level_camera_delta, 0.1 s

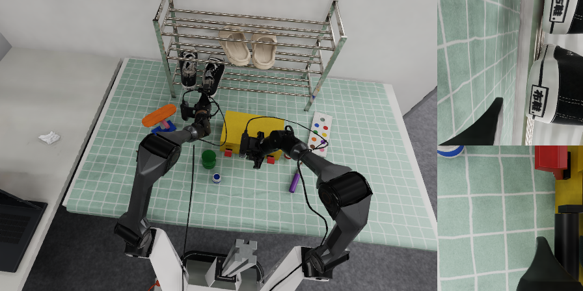R 143 842 452, -32 92 25, 15 -21 97, 30. L -34 805 708, 8 28 96, 2 -96 28, 100. Camera 910, 2 87 50, 100 -3 0

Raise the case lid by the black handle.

R500497500501499500470 L500500500500500500501
